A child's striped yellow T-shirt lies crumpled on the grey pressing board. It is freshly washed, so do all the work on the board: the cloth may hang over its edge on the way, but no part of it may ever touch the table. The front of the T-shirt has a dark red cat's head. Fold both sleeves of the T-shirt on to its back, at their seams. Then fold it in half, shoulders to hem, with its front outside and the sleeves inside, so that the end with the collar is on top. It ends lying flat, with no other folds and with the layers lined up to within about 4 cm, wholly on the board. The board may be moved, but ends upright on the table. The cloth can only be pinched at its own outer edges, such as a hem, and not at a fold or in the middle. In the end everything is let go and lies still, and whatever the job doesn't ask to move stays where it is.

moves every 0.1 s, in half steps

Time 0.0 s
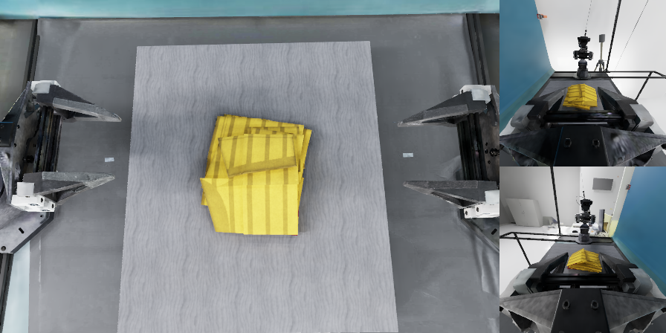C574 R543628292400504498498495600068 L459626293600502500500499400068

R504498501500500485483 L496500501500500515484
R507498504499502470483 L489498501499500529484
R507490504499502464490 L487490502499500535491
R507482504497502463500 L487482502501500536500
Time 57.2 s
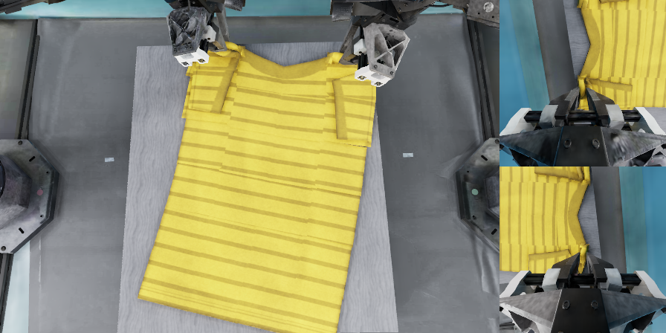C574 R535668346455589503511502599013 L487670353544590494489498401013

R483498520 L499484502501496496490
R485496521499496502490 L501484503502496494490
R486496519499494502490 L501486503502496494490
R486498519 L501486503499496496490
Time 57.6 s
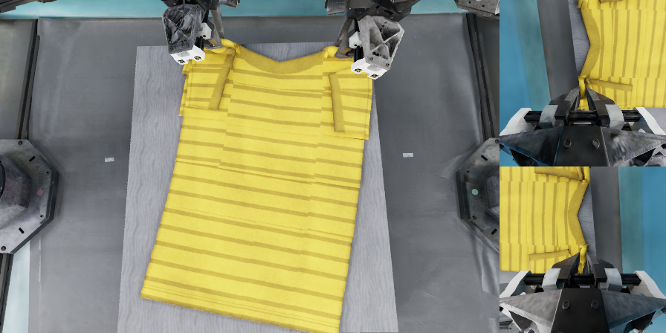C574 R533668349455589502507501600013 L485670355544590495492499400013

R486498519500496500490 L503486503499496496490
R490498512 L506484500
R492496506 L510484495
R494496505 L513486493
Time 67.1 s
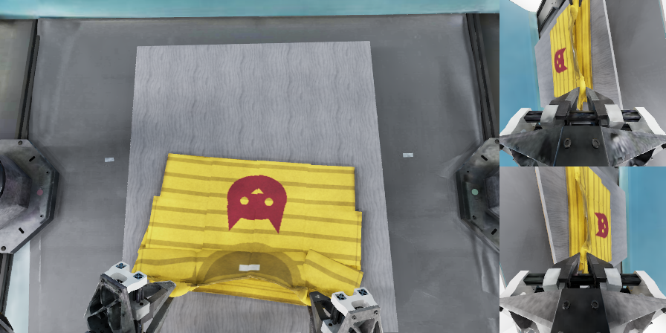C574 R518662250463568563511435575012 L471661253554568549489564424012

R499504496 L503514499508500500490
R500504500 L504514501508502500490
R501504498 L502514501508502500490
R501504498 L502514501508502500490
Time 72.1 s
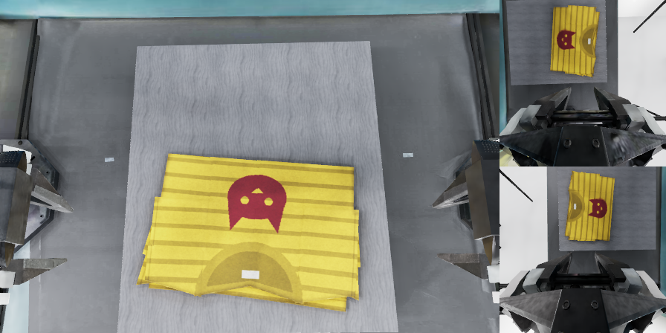C574 R550627268451587499500501600050 L446628267549587500500501400051

hold
hold
hold
hold
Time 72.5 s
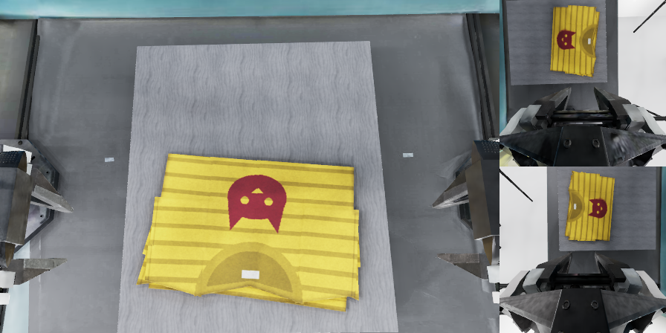C574 R550627268451587499500501600050 L446628267549587500500501400051

hold
hold
hold
hold
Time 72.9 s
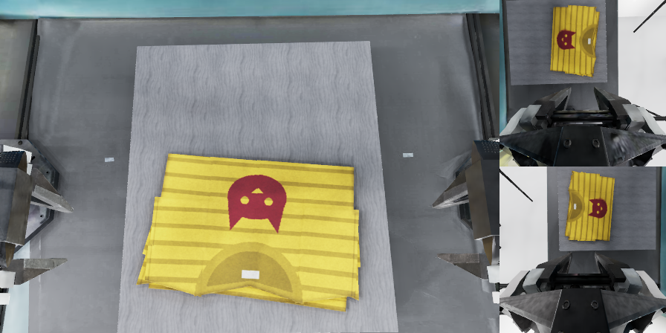C574 R550627268451587499500501600050 L446628267549587500500501400051

done
